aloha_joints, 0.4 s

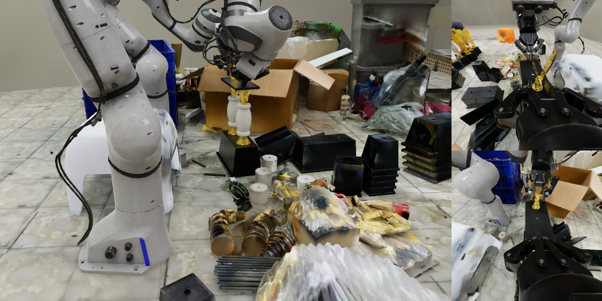R joints 11 -20 26 -142 74 124 72, 315 75 329, -13 78 -61, 99 15 -1, 0. L joints -4 -40 21 -161 -51 101 -61, 303 218 338, 1 -90 -44, -100 -1 0, 40. Camera 113 -1140 575, 11 92 -37, 99 -12 0
[-0.076, -0.706, 0.371, -2.806, -0.883, 1.760, -1.072, 0.45, 0.197, -0.356, 0.446, -2.476, 1.292, 2.169, 1.252, 0.00]

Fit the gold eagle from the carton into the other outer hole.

[-0.079, -0.599, 0.508, -2.667, -0.753, 1.607, -1.004, 0.00, 0.224, -0.451, 0.465, -2.481, 1.252, 2.170, 1.326, 0.45]
